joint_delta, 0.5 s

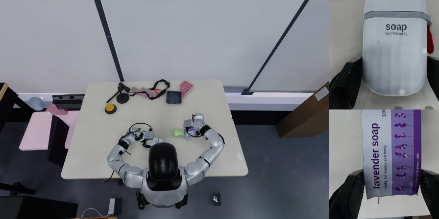R joints -81 -63 77 11 3 41 81, 311 -232 78, -3 -10 -100, 99 -14 -1, 58. L joints -49 49 -46 9 -13 14 -71, 269 70 23, -12 -61 -78, -98 18 1, 67. Camera -159 8 1133, 52 -3 -85, -6 -100 0

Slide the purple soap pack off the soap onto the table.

R523433502566501363492460 L500500500500501499500459
